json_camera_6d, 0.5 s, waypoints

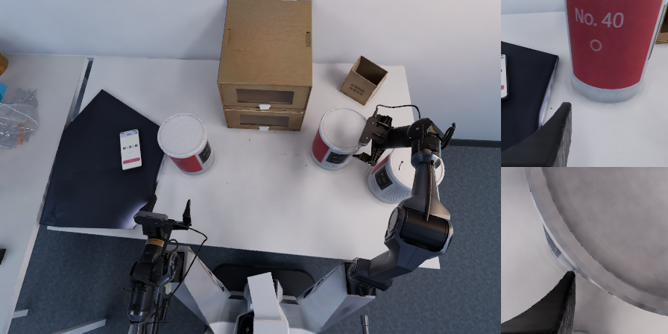R 354 -81 872, -31 -1 95, 39 -92 11, 100. L -245 108 854, 12 -77 62, 99 14 -2, 100. Camera 958, -3 -34 -94
{"right": {"position": [0.354, -0.081, 0.872], "rotation": [-0.869, -0.403, -0.287, 0.386, -0.915, 0.114], "gripper": 0.100}, "left": {"position": [-0.245, 0.108, 0.854], "rotation": [0.072, -0.620, -0.781, 0.991, 0.135, -0.017], "gripper": 0.100}}

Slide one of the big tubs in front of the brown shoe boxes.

{"right": {"position": [0.266, -0.083, 0.890], "rotation": [-0.858, -0.273, -0.434, 0.229, -0.961, 0.153], "gripper": 0.100}, "left": {"position": [-0.245, 0.108, 0.854], "rotation": [0.072, -0.620, -0.781, 0.991, 0.135, -0.017], "gripper": 0.100}}
